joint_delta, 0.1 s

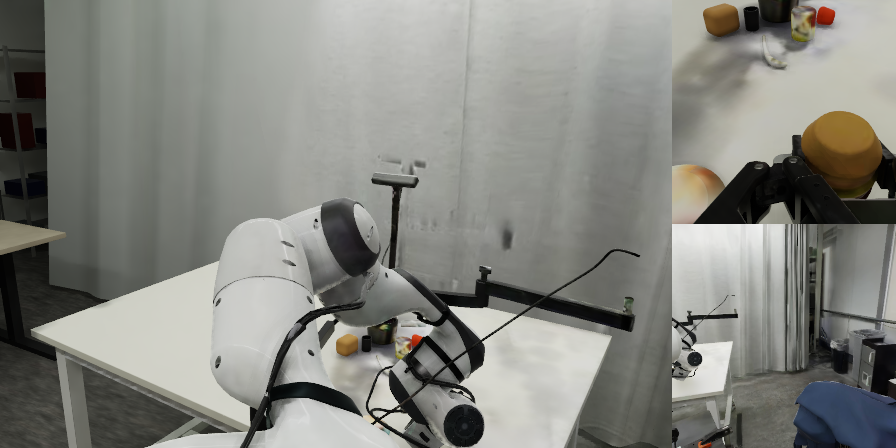R joints -73 -56 146 -106 149 126 39, 738 -128 57, 88 19 -43, 21 -98 0, 49. Camera -395 -135 753, 95 18 -25, 18 -98 0

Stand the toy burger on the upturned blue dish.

R502501500499502501499460
